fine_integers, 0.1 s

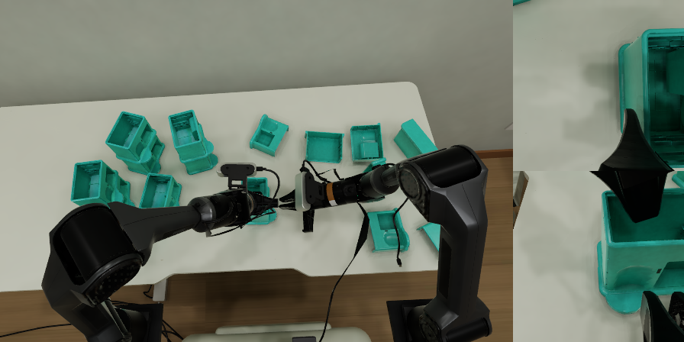R 280 -36 64, 2 85 -53, 100 -3 -1, 12. L 278 62 89, 35 -4 -93, -2 -100 3, 39. Camera 25 8 852, 40 3 -91, -1 -100 -4
27969,-3581,6388,-16323,-15755,-8962,1201,27776,6221,8923,30574,-259,5593,3918

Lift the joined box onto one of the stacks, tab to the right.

27378,-8993,7833,-16112,-15929,-8931,1208,28290,6295,11013,30977,-100,5401,8094
